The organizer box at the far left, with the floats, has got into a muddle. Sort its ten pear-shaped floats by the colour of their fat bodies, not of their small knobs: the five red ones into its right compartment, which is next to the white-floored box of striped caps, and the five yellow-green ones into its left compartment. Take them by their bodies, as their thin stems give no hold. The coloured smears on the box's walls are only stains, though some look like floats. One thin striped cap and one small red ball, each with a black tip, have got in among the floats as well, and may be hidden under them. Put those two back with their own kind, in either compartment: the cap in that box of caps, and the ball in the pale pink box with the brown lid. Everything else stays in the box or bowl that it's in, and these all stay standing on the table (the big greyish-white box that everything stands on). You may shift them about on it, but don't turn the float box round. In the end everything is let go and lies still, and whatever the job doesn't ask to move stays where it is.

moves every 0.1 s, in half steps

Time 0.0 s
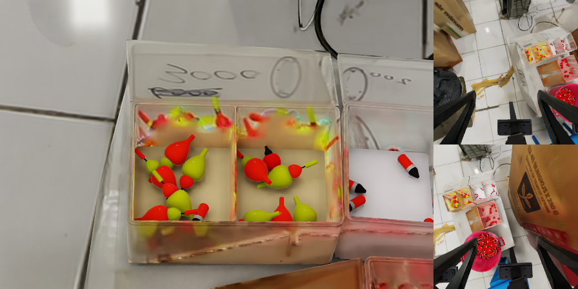C554 R563597307515589543595498470098 L456593340514587547595501469098

L515508503498500501495
L529516508496498501495
L551532513493498501485
L562544520491494502488
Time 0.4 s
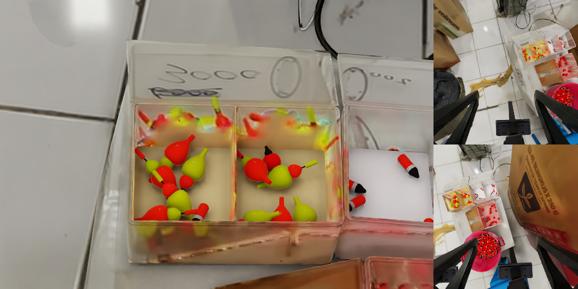C554 R563597307515589543595498470098 L462596340515588545594501466086

L556542522493490501493
L555542525493488501486
L555542528496486501486
L561546526494486502493
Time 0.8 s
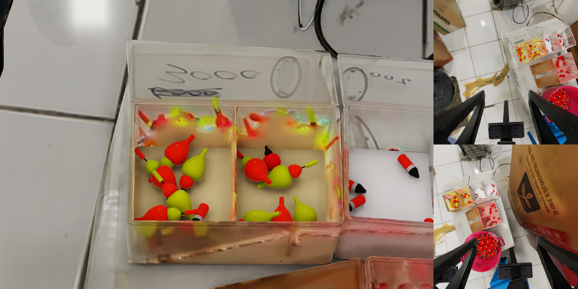C554 R563597307515589543595498470098 L472604342514591540594500466069

L564552526491486502486
L562554527491486502486
L559554527494486502492
L559558523494486502486
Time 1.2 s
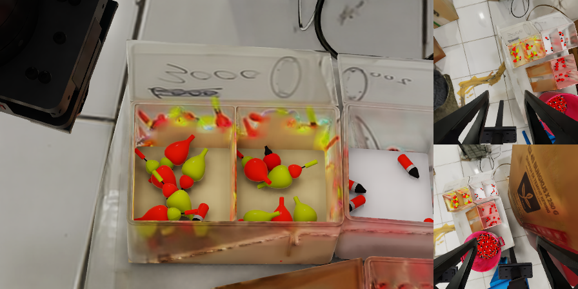C554 R563597307515589543595498470098 L483613345511593535595500469053

L559558523494486502486
L559558523492488503492
L557562524492488503486
L559564523492488503486
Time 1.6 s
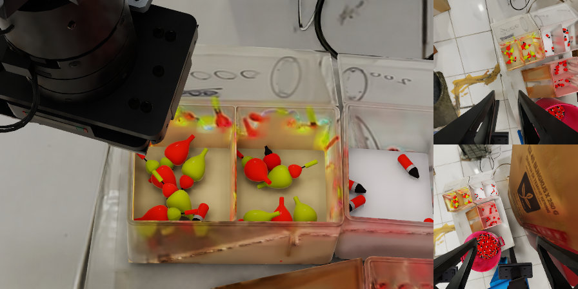C554 R563597307515589543595498470098 L493623347508595529596500472034

L556560522494488502492
L556560522494490502495
L552554520494490502495
L546544520496490501500
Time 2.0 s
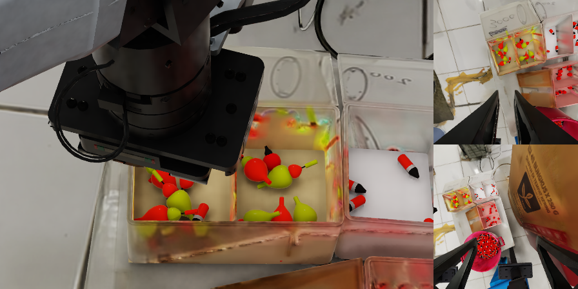C554 R563597307515589543595498470098 L502635349505597524597501474026

L535524518500492500500
L528516516502492499500
L524514514502494499500
L523516513
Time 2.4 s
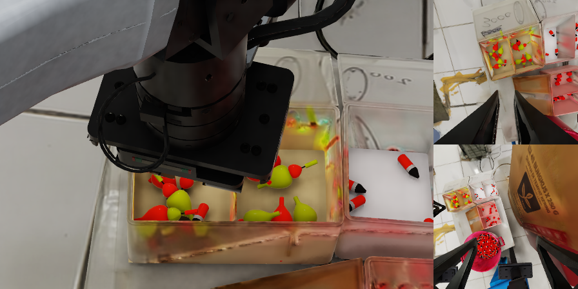C554 R563597307515589543595498470098 L506639351505597523597500477025

L521516511500496503500
L517514509
L515508509
L511506507500496503500
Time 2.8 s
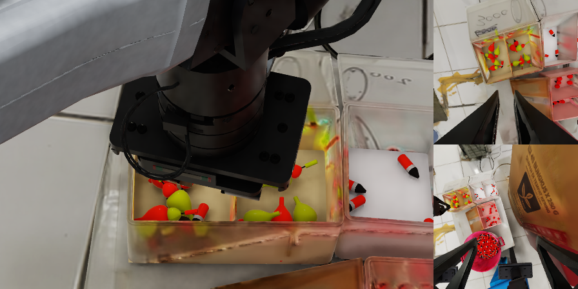C554 R563597307515589543595498470098 L508642351505597522597500477025

L511508507
L512510509
L509510505
L507504505
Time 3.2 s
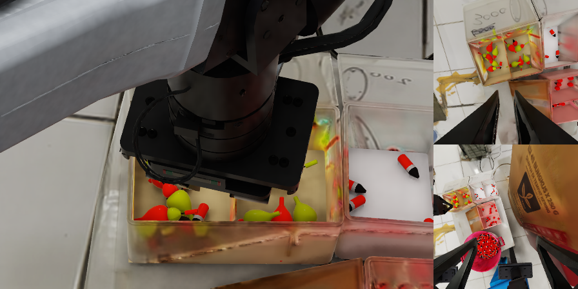C554 R563597307515589543595498470098 L510644352505598521598500478025

L504500505
L504498505
L502498503
L501498504
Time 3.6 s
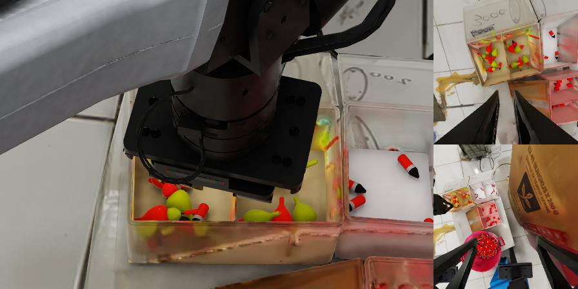C554 R563597307515589543595498470098 L510644352505597522598500478025

hold
hold
hold
L498502497
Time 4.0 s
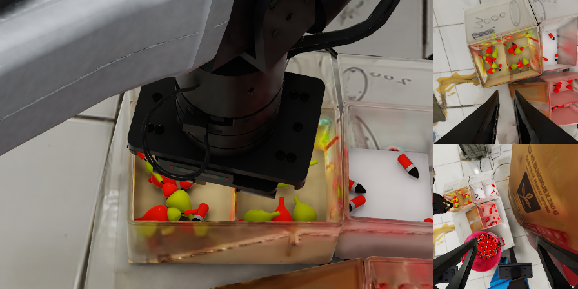C554 R563597307515589543595498470098 L510643353504597523598501479025

L498502497
hold
hold
hold
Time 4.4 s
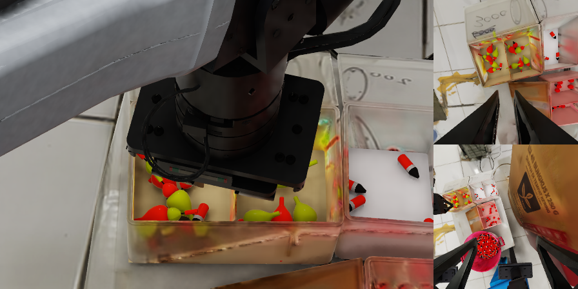C554 R563597307515589543595498470098 L510644352503597522598501479025

hold
L495500504495512504500
L491502507495524509500
L487506513494538512500
L483512511491548515500
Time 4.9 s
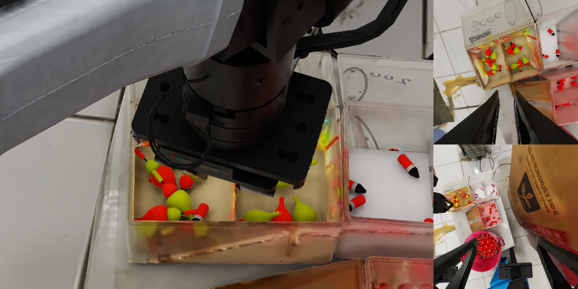C554 R563597307515589543595498470098 L510644354502598521595505469025

L477516513490554516500
L477516513487558516500
L482518509487560516500
L485518507486562514500
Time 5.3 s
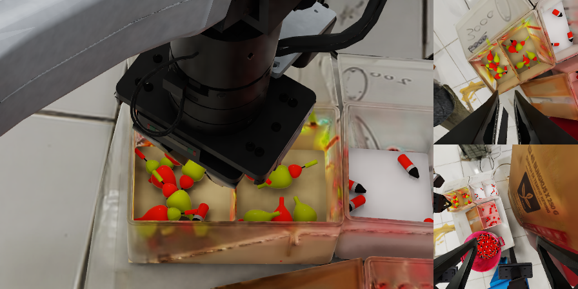C554 R563597307515589543595498470098 L507646357498599516584511446025

L485520504486562511500
L485520504486562511500
L484520505486560511500
L487520506485560510500
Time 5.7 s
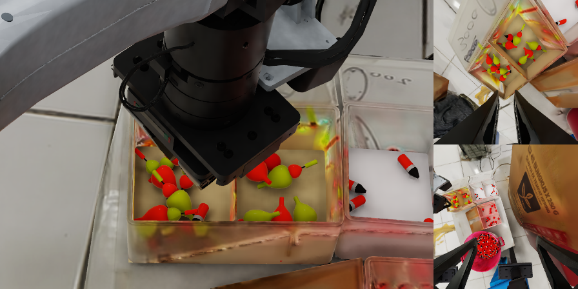C554 R563597307515589543595498470098 L505649359495599512565513425025

L488522504483560508500
L487524503482562509500
L487524500481562508500
L489526499481562508500
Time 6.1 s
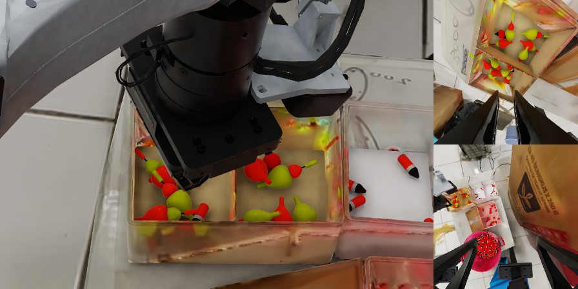C554 R563597307515589543595498470098 L504653360492599508541511409025

L489526496479560506500
L491526495479560506500
L491524492480554503500
L491522492481548502500
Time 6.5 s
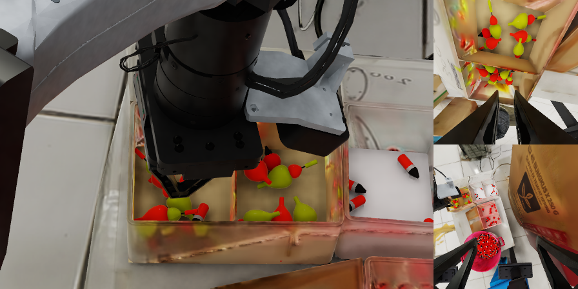C554 R563597307515589543595498470098 L503657361488599503516505401025

L493518491484538500500
L494516492488526497500
L495518491490516497500
L495522491490508497500
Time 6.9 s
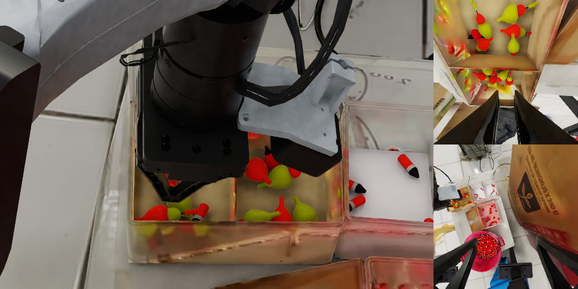C554 R563597307515589543595498470098 L502658361488599502504503400025

L495524491490504497500
L497524490490504497500
L496520488492502496500
L496518488492502496500
